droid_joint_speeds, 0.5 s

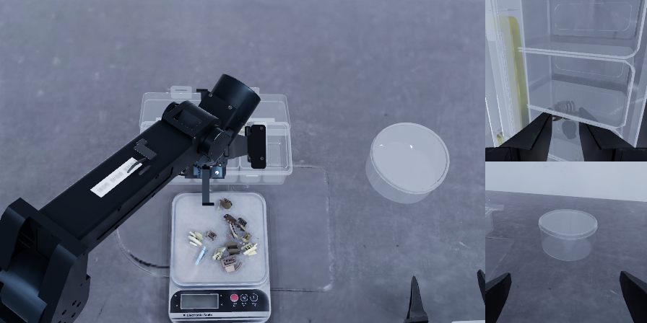R joints 0 1 1 -13 -5 -3, 238 -291 112, 97 8 -22, 9 -99 4, 88. L joints -35 130 112 -49 -15 56, 466 48 46, 42 3 -91, -91 -4 -42, 20. Camera 8 14 892, 46 -3 -89, 2 -100 4

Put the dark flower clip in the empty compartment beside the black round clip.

[0.00, 0.00, 0.00, 0.00, 0.00, 0.00, 0.00, 0.00, 0.00, -0.02, 0.02, 0.01, 0.01, 0.81]
